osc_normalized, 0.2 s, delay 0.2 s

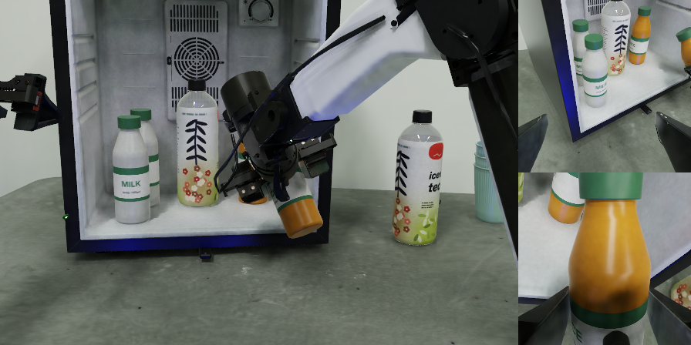R 458 -20 130, 86 -3 -50, 20 -90 39, 56. L 263 271 252, 90 -23 -38, -24 -97 0, 87. Camera -339 -108 346, 96 15 -25, 16 -99 0

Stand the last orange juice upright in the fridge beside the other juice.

[0.092, 0.059, 0.030, 0.113, -0.183, -0.121, 0.05, 0.000, 0.000, 0.000, 0.000, 0.000, 0.000, -1.00]
